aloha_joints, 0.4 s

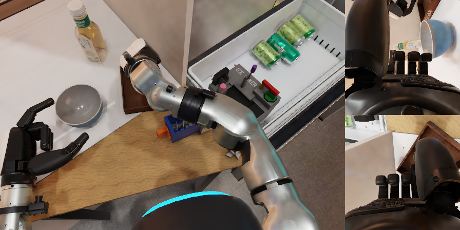R joints -92 -15 66 35 -38 28 57, 434 -5 59, -3 9 -100, 95 32 0, 11, tips -62 87 181, -68 116 186, -56 85 122, -74 95 117, -93 101 109. L joints 16 45 28 -19 -40 5 -17, 322 198 163, 53 -83 17, -83 -55 -13, 97, tips -25 -37 201, -26 -152 207, -29 -83 134, -49 -88 131, -70 -93 128. Camera 72 19 630, 40 -10 -91, -25 -97 0
[0.271, 0.785, 0.496, -0.339, -0.700, 0.083, -0.295, 1.00, -0.025, -0.037, 0.201, -0.026, -0.152, 0.207, -0.029, -0.083, 0.134, -0.049, -0.088, 0.131, -0.070, -0.093, 0.128, -1.607, -0.261, 1.159, 0.613, -0.669, 0.480, 0.988, 0.11, -0.062, 0.087, 0.181, -0.068, 0.116, 0.186, -0.056, 0.085, 0.122, -0.074, 0.095, 0.117, -0.093, 0.101, 0.109]

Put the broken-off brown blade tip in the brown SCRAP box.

[0.271, 0.785, 0.496, -0.339, -0.700, 0.083, -0.295, 1.00, -0.025, -0.037, 0.201, -0.026, -0.152, 0.207, -0.029, -0.083, 0.134, -0.049, -0.088, 0.131, -0.070, -0.093, 0.128, -1.608, -0.255, 1.171, 0.614, -0.668, 0.474, 0.985, 0.00, -0.062, 0.087, 0.181, -0.068, 0.116, 0.186, -0.056, 0.085, 0.122, -0.074, 0.095, 0.117, -0.093, 0.101, 0.109]
